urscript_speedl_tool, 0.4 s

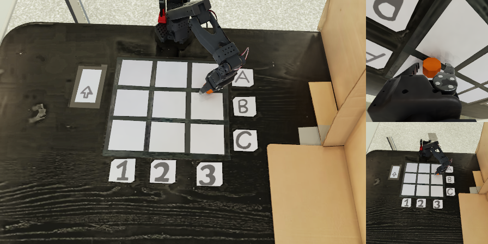R 105 788 594, -18 94 30, -83 1 -55, 43. Camera 803, 3 85 52, 100 -3 0

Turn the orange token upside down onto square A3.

speedl(in_tool([-0.013, 0.001, -0.011, -0.01, 0.75, -0.01]), a=5)
rq_move(154)
